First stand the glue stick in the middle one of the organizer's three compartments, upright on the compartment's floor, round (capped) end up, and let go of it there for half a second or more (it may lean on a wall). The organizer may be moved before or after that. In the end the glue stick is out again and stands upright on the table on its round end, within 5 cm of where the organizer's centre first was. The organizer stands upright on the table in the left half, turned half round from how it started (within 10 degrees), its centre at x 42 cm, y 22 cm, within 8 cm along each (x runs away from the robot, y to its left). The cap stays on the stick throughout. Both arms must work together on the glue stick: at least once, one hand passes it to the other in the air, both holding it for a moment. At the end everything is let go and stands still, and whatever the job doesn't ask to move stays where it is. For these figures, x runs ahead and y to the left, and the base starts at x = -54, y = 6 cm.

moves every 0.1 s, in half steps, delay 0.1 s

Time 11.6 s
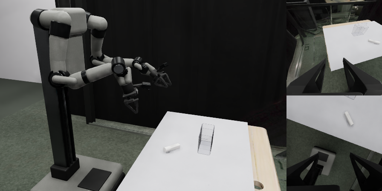C520 R494615525534594502504500400089e404573520 L543611610573550453446500416048e423574650

B519502500
B519502500
B520502500
B520501500
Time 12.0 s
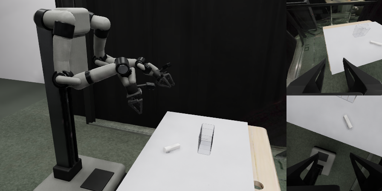C520 R499615524534594502504500400089e409573519 L548611609573550453446500416048e428574648

B520501500
B519501500
B519501500
B519502500
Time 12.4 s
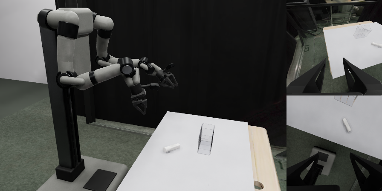C520 R504615522534594502504500400089e414573517 L553611608573550453446500416048e433574647

B519502500
B520502500
B520502500
B520501500
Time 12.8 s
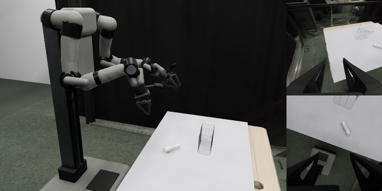C520 R509615521534594502504500400089e419573516 L558611606573550453446500416048e438574645

B520501500
B519501500
B519501500
B519502500
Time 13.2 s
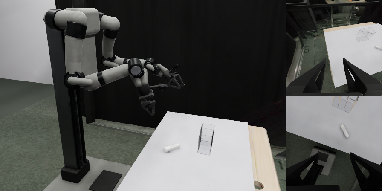C520 R514615519534594502504500400089e424573514 L563611605573550453446500416048e443574644

B519502500
B519502500
B520502500
B520501500
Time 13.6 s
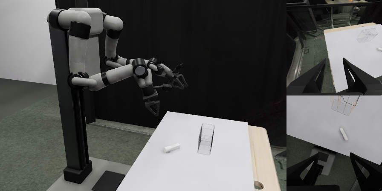C520 R519615518534594502504500400089e429573513 L568611603573550453446501416048e447574642

B520501500
B520501500
B519502500
B519502500
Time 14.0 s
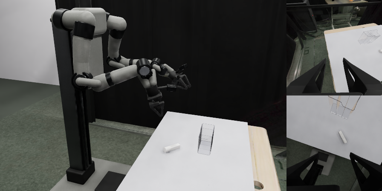C520 R524615517534594502504500400089e434573511 L573611602573550453446501416048e452574641

B519502500
B519501500
B520501500
B520501500
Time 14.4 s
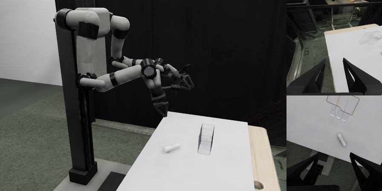C520 R528615515534594502504500400089e439573510 L577611601573550453446501416048e457574640

B520501499
B519502500
B519502500
B519502500
